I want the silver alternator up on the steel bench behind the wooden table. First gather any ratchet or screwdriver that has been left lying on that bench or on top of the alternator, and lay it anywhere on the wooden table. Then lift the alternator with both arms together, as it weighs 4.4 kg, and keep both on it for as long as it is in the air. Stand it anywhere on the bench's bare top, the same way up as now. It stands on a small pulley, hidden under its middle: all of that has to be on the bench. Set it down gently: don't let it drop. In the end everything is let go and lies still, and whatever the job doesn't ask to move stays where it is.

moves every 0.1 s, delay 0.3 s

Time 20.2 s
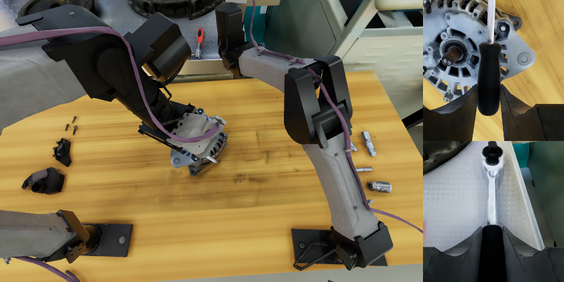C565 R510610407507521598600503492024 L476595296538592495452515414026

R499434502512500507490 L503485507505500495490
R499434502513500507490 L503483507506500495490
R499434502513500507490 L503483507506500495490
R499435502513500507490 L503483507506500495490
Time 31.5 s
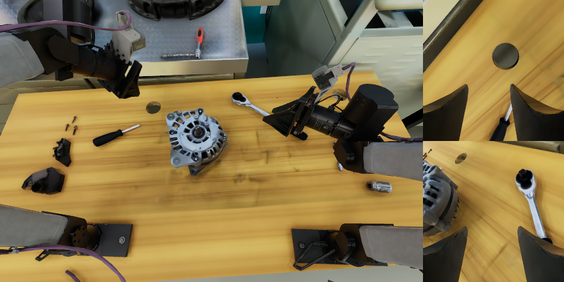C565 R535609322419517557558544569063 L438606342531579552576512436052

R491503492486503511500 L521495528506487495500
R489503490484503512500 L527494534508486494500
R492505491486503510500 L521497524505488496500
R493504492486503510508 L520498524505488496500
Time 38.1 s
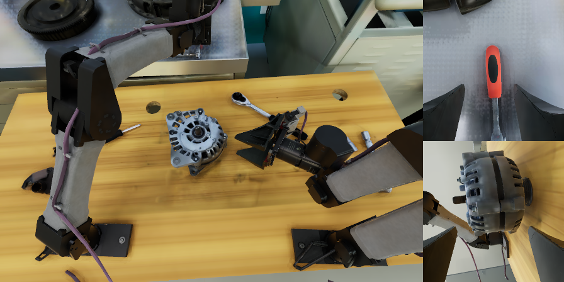C565 R513614300415517550514599490086 L480609400506543590600501493059

L502553496494502503500
L502550494493502504500
L502541494493503503500
L502516495497503501500
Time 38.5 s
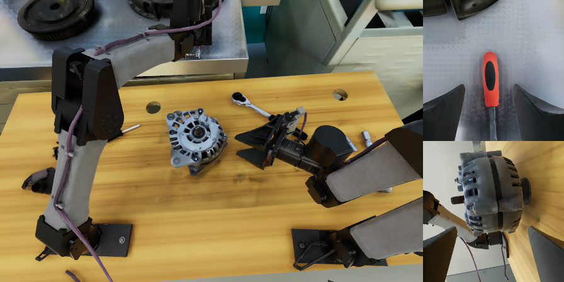C565 R513614300415518549514598490086 L481611402507539592600499493059

L503496496499503500500
L503497495499503501460
L502498495498503501460
L502498495498503501460
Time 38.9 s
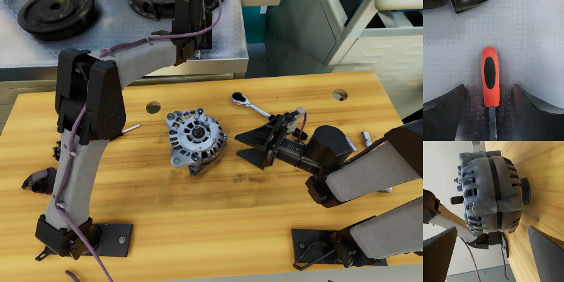C565 R513615300415518549514598490086 L481613402507538592600499493059

L503498495499502500480
L502498496499502500483
L502498496499502501483
L502498495499502501483
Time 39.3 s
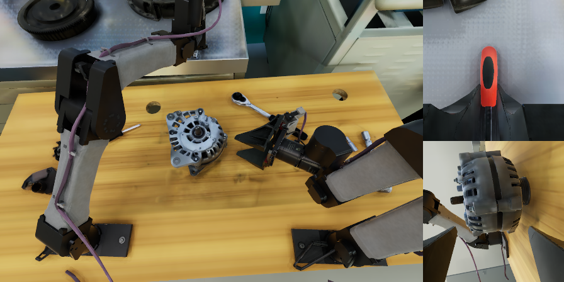C565 R513615300415518549514598490086 L481613402507539592600499493018

L502498496
L503499495498503500490
L503498495498503500490
L503498495499503500490
L502498496
L502498495
L502498496
L502499496
L502498496
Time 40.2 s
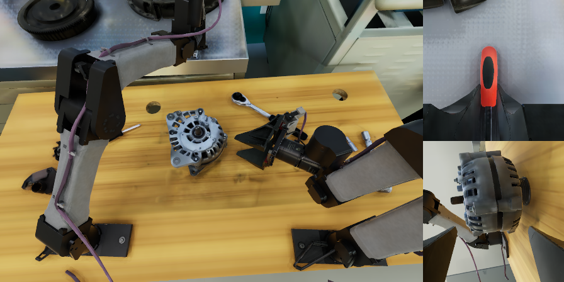C565 R513615300415518549514598490086 L481613402507538592600499493018

L502498496
L502498496
L502498496
L502498496
L501476498503501499490
L500454500507500496490
L500442500509500495490
L500430500511500494490
L500438501510500495490
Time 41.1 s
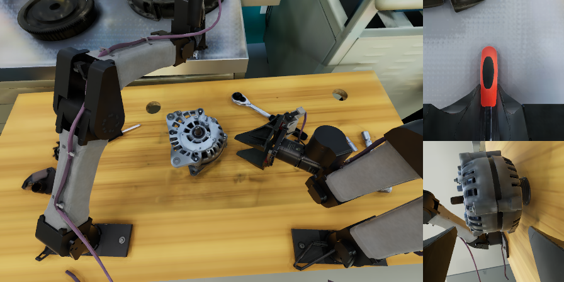C565 R513615300415518549514598490086 L481613402508539592600499492018

L500453501508500496490
L500469501505500498490
L500477501504500498490
L496469491503500499490
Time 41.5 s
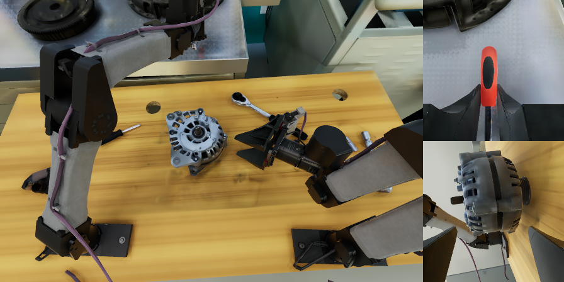C565 R513615300415518549514598490086 L481601401509533594600496492018

L492461480502501499490
L486453471502501500490
L483445469503502499490
L481445468503503499490
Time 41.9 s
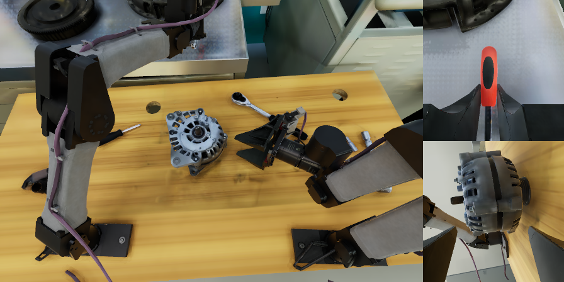C565 R513615300415518549514598490086 L480601398509536593600497492018

L485457477503503499490
L479469481502506501490
L473481482500509502490
L466484480499511503490
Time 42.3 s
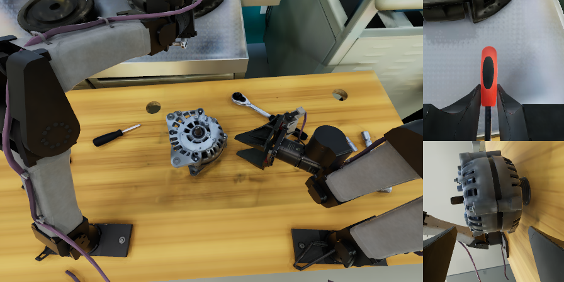C565 R513615300415518549514598490086 L475591389510537593600497491018

L474480486501509502490
L478477483502511502490
L480479478502513502490
L476484473501515502490
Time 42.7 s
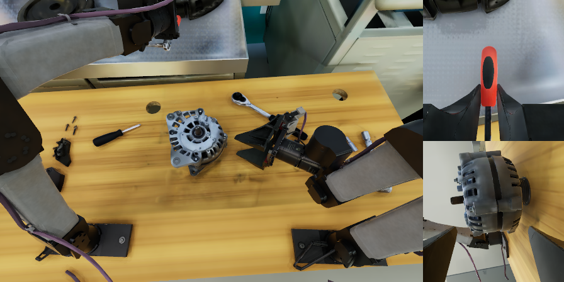C565 R513615300415518549514598490086 L464589383514541590599498486018

L480484480502512502490
L481489480502513502490
L482496478502514502490
L478501474501515502490
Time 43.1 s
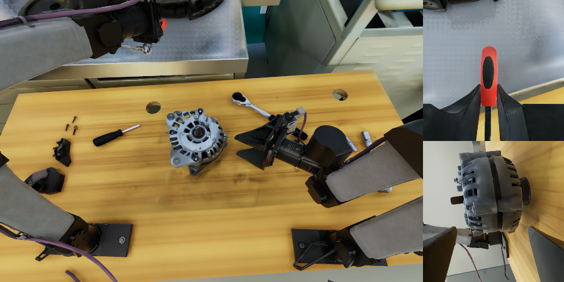C565 R513615300415518549514598490086 L454587376521543588597498478018

L484496481503513501490
L487497482504513501490
L489502481505514501490
L485509477504514501490
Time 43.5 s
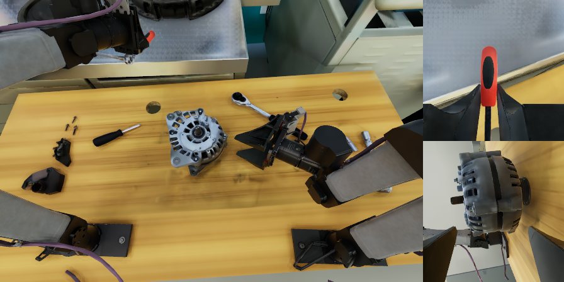C565 R513615300415518549514598490086 L445591368528547584595498469018

L488506483503512501490
L490506482504512501490
L491507480505513500490
L488511475504513500490
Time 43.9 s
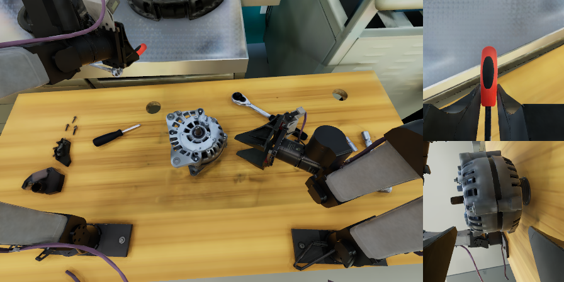C565 R513615300415518549514598490086 L438596360535547581592498461018

L492507481504511500490
L494509482505512500490
L495512482506512500490
L492518478505512500490
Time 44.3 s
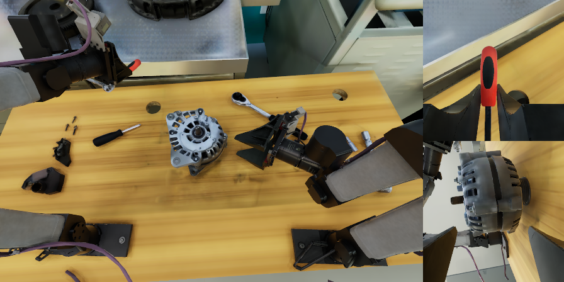C565 R513615300415518549514598490086 L432603353541548577589496454018

L496525484504510500490
L501529491505509500490
L505526497504508500490
L505535497499506499490
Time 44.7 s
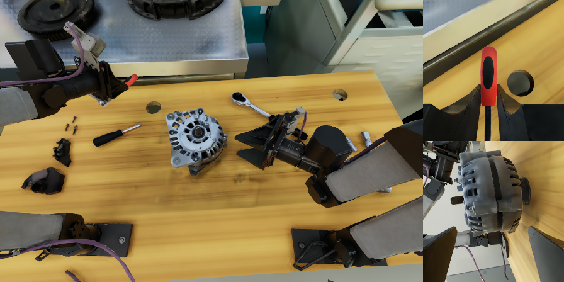C565 R513615300415518549514598490086 L427611346547547575586497449018

L504538498498504499490
L503534499499504499490
L503532498499503499490
L503529499499503500490
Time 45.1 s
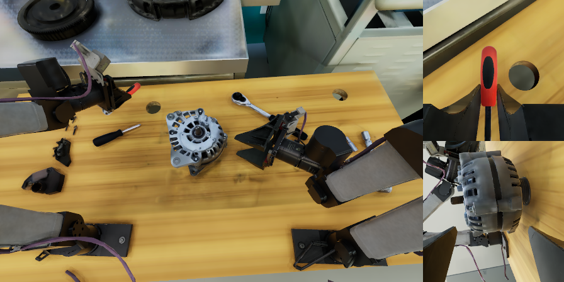C565 R513615300415518549514598490086 L427620345550543575583499445018

L504527499499503500490
L504521499499503500490
L503519499499503500490
L503517500500503500490
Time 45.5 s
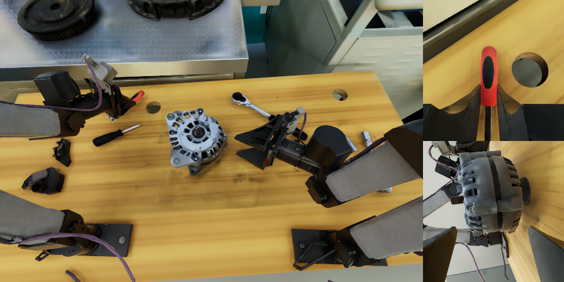C565 R513615300415518549514598490086 L427628344550543575583499445018

L504516499499503500490
L503508496497503500490
L503499495496502500490
L503499496497502500490
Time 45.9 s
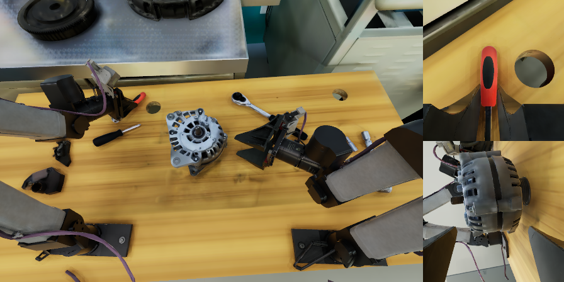C565 R513615300415518549514598490086 L427630345551541576583500444018

L502498500
L502499502
L502499502
L502499502
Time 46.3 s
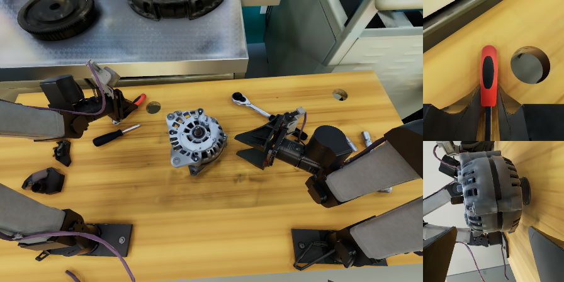C565 R513615300415518549514598490086 L428631344551544574583498444018

L502499502
L502499502
L502499502
L502499502
L502498502
L502498503
L501498502
L501499502
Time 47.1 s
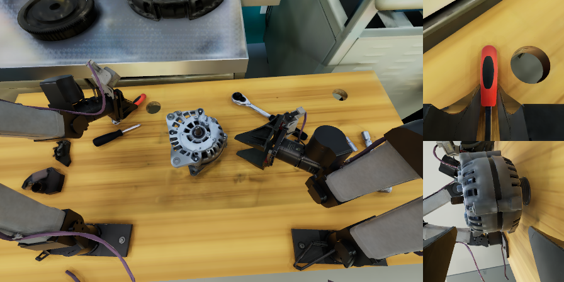C565 R513615300415518549514598490086 L428631344551544574582498443018

L501499502
L501499502500501499524
L501499502500501499524
L501498503501501499520
L500498503
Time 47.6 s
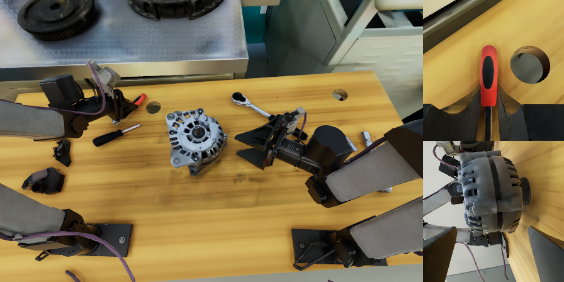C565 R513615300415518549514598490086 L428631344552544573582498443021

L500498503
L500499503
L500499503
L498481501
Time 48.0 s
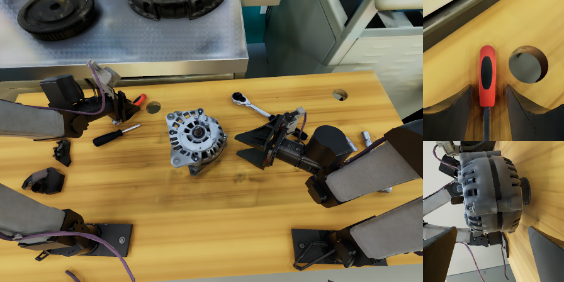C565 R513615300415518549514598490086 L428631343552544573582498442041

L497463500
L499445497501499495500
L500435498502498491500
L505451492498497484508
L510469488494497479508
L513485483489497475510
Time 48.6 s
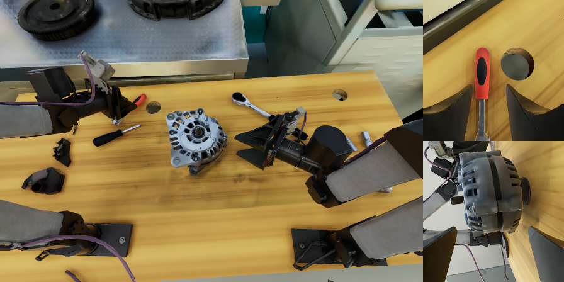C565 R513615300415518549514598490086 L428618340554545571582493443041

L515493478486498473506
L516496474485498472508
L518497471484499471506
L518497470483499471508
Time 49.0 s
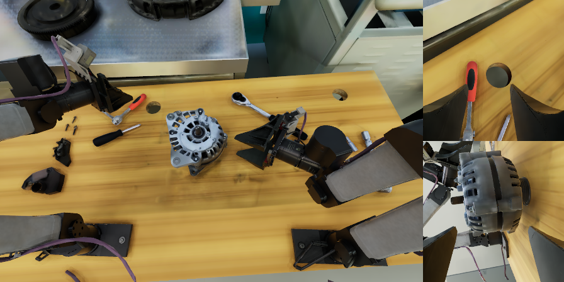C565 R513615300415518549514598490086 L431610338559538571581478445052

L517496469482500471506
L517495468481500472508
L516495468480501472506
L516494467480502472508
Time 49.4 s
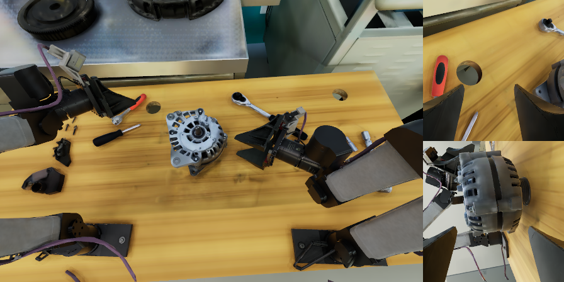C565 R513615300415518549514598490086 L436608331567529569572453449061

L515495467479502472506
L516495465478503473508
L515495464477503473506
L515495464476503474508
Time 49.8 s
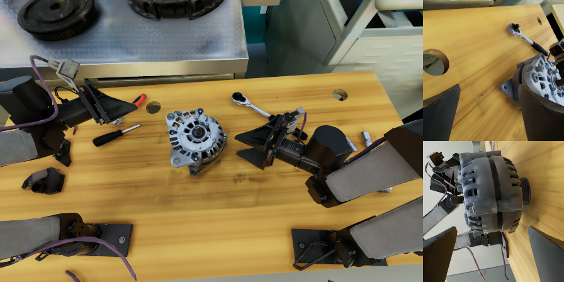C565 R513615300415518549514598490086 L441605322575518564554428457072

L515496464474504474506
L518501466472504475507
L521507467470505477500
L523519473468505481500
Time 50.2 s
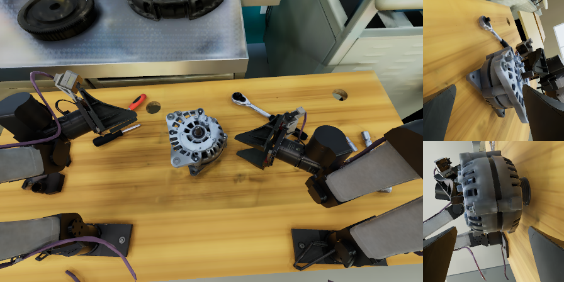C565 R513615300415518549514598490086 L445602314579510560537414465081

L524523478471506486500
L521523485476504491500
L515518490482502494500
L512516492487500497500
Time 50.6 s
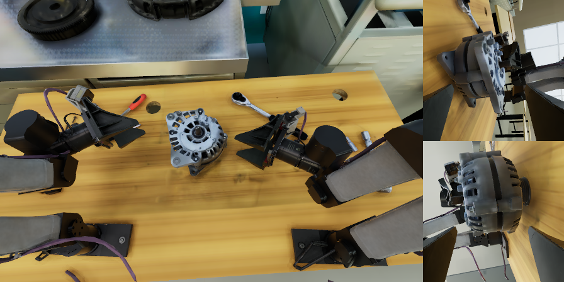C565 R513615300415518549514598490086 L452604305585506553516402486086

L510515493489500498500
L509515493490500499500
L508514494490500499500
L508514494491499499500
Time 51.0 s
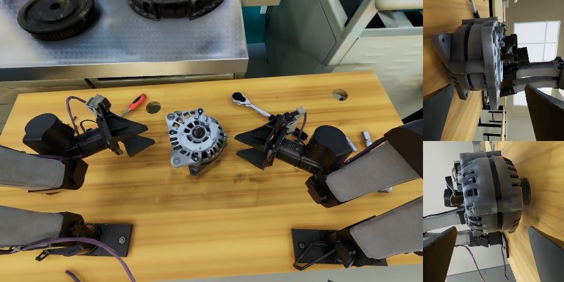C565 R513614300415518549514598490086 L456607303587508549512401496086

L508515493491499499500
L507515493490499499500
L506512494491499500500
L504509495493499500500
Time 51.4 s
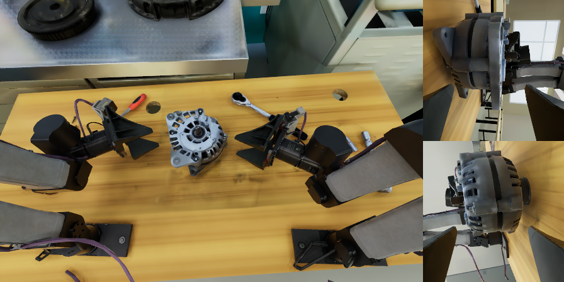C565 R513614300415518549514598490086 L458609302588510547511401500086

L503508496495499500500
L502506497496499500500
L502506496496499500500
L502506497496499500500
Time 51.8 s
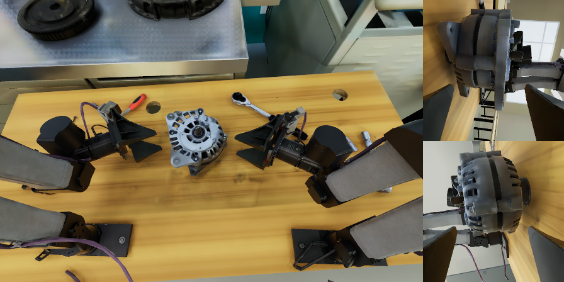C565 R513614300415518549514598490086 L460611301588512546511401504086

L502506497496499500500
L502506496496499500500
L502506497496499500500
L502506496496499500500
L502506497496499500500
L502506496496499500500
L502506496496499500500
L502506496496499500500
R496502502 L505508498496499500500
R491504505 L509511499495498500500
R489505507 L511512501494498499500
R489504508 L511513503493497499500
R491503508 L511511505494497499500
R492502508 L511508506495497500500
